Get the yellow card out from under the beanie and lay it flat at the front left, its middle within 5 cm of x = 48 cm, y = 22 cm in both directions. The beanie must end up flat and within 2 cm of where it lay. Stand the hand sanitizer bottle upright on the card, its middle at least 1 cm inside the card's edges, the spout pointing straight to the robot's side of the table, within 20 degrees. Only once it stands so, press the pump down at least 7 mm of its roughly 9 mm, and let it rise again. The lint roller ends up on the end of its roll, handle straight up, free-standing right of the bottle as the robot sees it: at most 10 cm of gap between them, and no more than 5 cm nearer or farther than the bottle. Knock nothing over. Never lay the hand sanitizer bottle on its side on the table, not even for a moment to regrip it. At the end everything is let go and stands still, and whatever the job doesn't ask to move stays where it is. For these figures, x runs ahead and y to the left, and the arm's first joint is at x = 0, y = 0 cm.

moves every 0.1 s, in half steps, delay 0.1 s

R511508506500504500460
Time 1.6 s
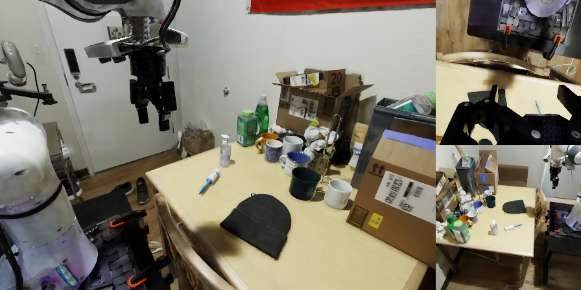C528 R462556365501599484429512569084e366487304

R521516512500506500460
R542532524503514499460
R558546534503520499460
R558546532502522501460
R562548534502524501460
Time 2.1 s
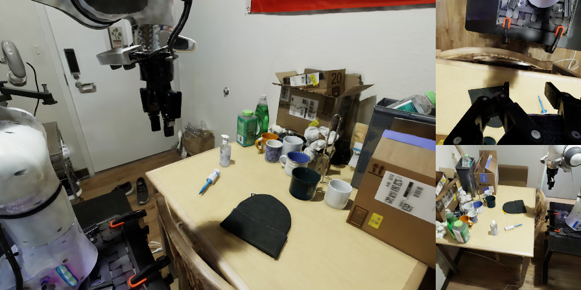C528 R468561369502599485433512573044e371483308

R568548536504524501460
R574548542504526501465
R577548545504528501475
R580548549504528501484
R580550549504528501493
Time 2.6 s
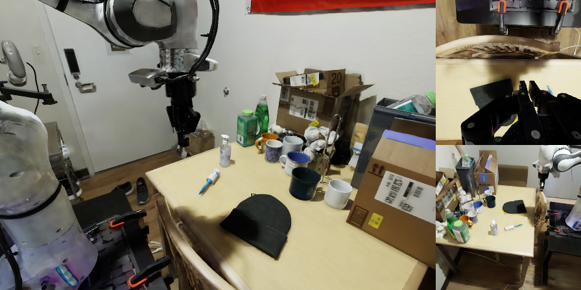C528 R480571375501599487444512582000e383475318

R559534537503522503500
R559534537503522503500
R565536539504524501500
R573540544504526500500
R578548548504526500500
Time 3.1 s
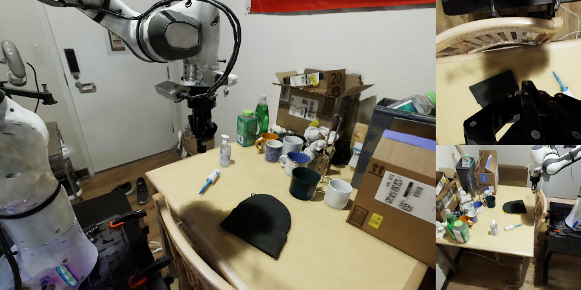C528 R492580383500599489456510589000e399471328

R579552551504528501500
R581554551504528501500
R583554552504528501500
R583554552504528501500
R583554552504528501500
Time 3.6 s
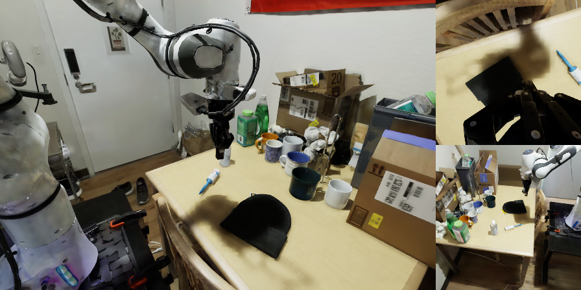C528 R504589390499600491468508594000e413470337

R560538539504520501500
R560538539504520501500
R563540542504522500500
R573544546504526500500
R556534538504520500500
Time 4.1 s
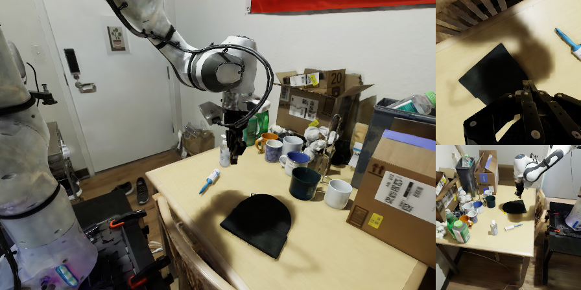C528 R515598397499600493481506598000e427474346

R560540539504520501500
R566542541504522500500
R574548547504526500500
R559538537504520501500
R563542536504520501500
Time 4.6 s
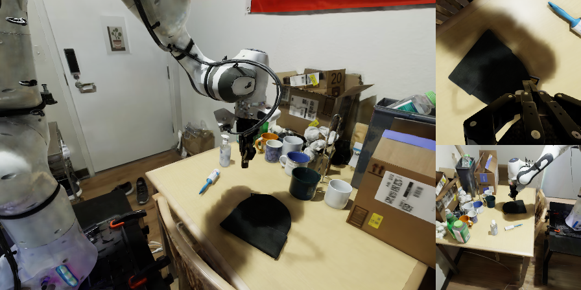C528 R524605403499600495491505599000e437478351

R569544538504522500500
R578548544504526500500
R560536535504520500500
R562544534504520500500
R564548534504522500500
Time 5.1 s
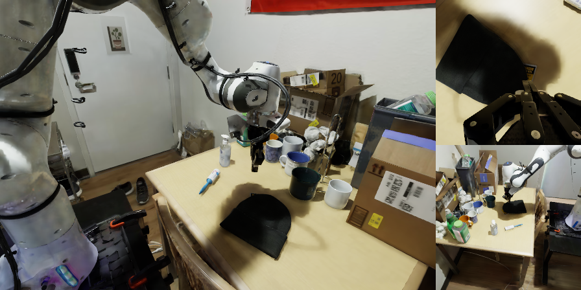C528 R534613409500600497501503600000e448485357

R568552536504524500500
R557544532504520500500
R550544527502516501500
R540542523502514501500
R535538519503512499500
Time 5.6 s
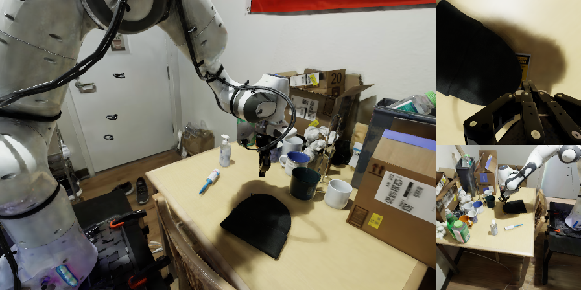C528 R542622413499600499511502599000e455493362

R532532518503512499500
R527528514503510499500
R523522513502510501500
R522518510500508500500
R520516509500508500500
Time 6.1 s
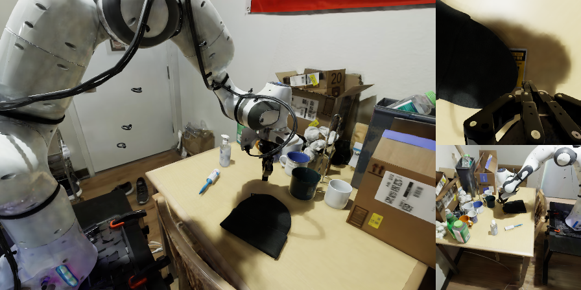C528 R545627415500600499515501599000e459497364

R520516509500508500500
R518516509500508500500
R514510507501508498500
R512506507501506498500
R509502505
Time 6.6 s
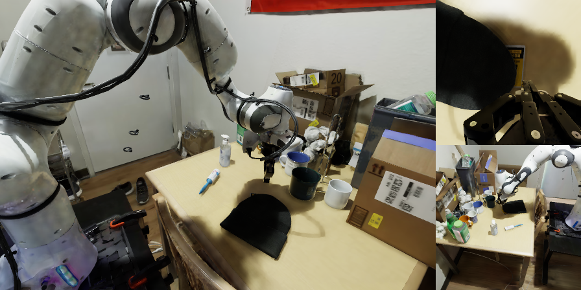C528 R547630416500600500517500599000e461500365

R507498505
R507498505
R508498503
R508498503
R508498503
R506500502
R506500502
R506500502
R506500502
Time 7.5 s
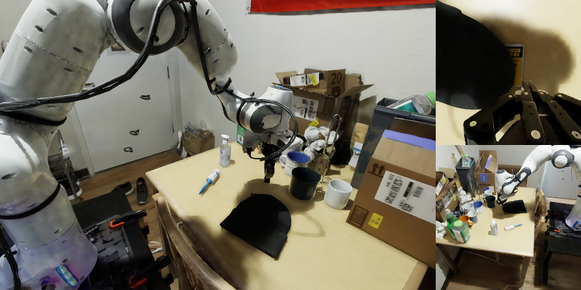C528 R547630416500600500517500599000e461500365

R504500501
R504500501
R503500503
R503500503
R503500503
R504500501
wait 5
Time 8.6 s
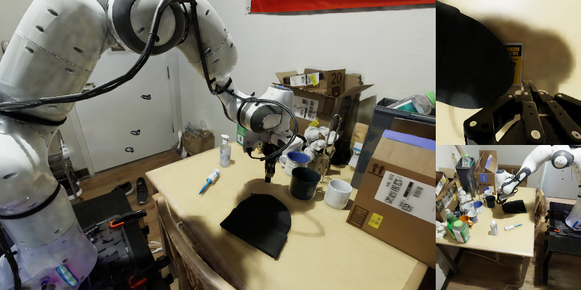C528 R548630417501600500518500598000e461500366

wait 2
R478522496
R458544493
R460542494
R452554493500502500500
R450558492
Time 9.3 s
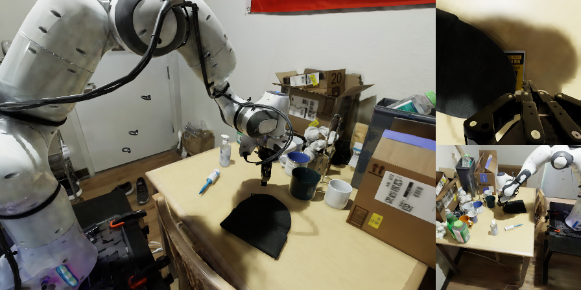C528 R544636417500600499519501598000e461501367

R456554492
R466550494
R478538496
R486528497
R491522497
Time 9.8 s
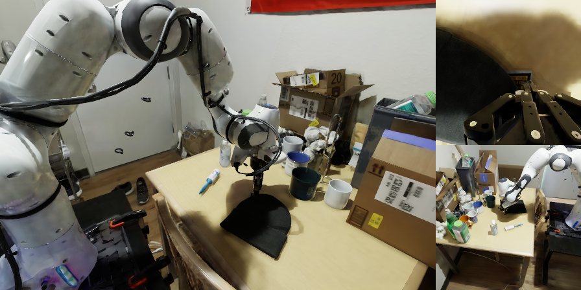C528 R538646416499600499519501598000e462504369

R491520497
R485516499
R479516499
R472516500
R463516501
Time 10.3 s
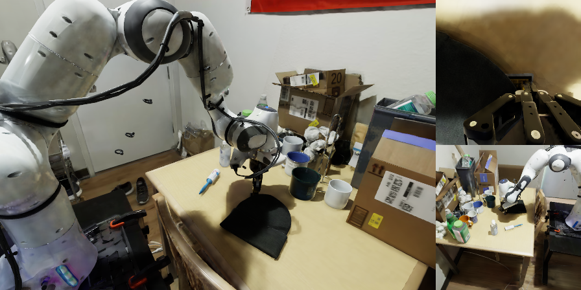C528 R538646416500600499520501598000e462504369

R456516503
R449516505
R445512505
R440506506
R444492501
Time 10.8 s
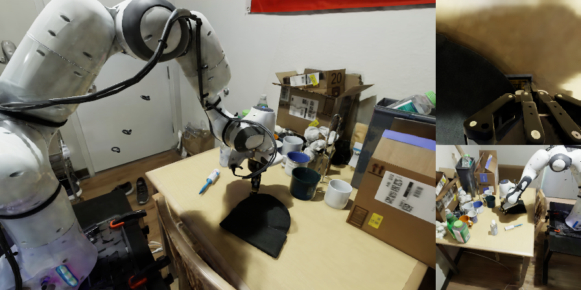C528 R537646418502600500520500598000e461503370

R452476497
R460452494
R471430491
R476434489
R474450488
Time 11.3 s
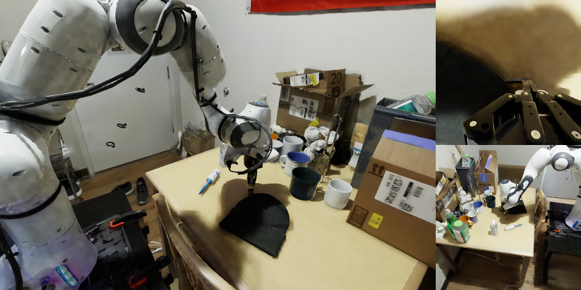C528 R534641419501600500520500598000e459500369

R473470486
R473484486
R475490487
R476490489
R482488491
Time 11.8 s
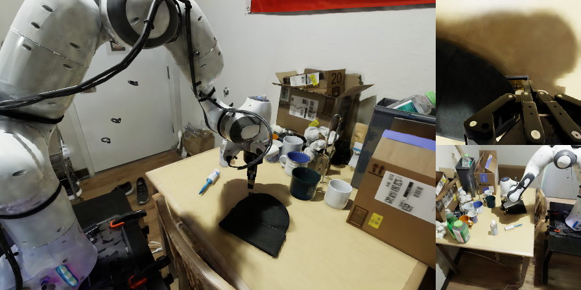C528 R532639418501600500520500598000e457498368

R487488495
R490490498
R492492499
R492494499
R494494500
